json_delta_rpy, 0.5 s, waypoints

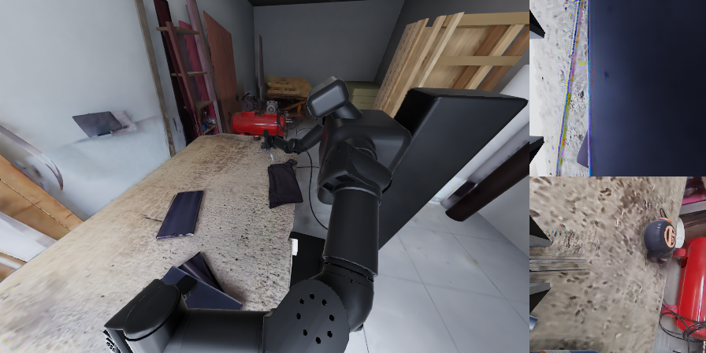R 493 -699 20, 34 -71 -62, -90 -43 0, 35. L 406 646 94, 3 31 -95, -99 11 0, 87. Camera 145 573 700, 21 -76 -62, -96 -27 0

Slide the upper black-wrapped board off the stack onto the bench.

{"right": {"position": {"x": 2.1, "y": -0.7, "z": -5.8}, "rotation": {"roll": 0.3, "pitch": -0.5, "yaw": 0.1}, "grip": 0.32}, "left": {"position": {"x": 0.8, "y": -0.1, "z": 0.7}, "rotation": {"roll": -0.1, "pitch": -0.2, "yaw": 0.0}}}
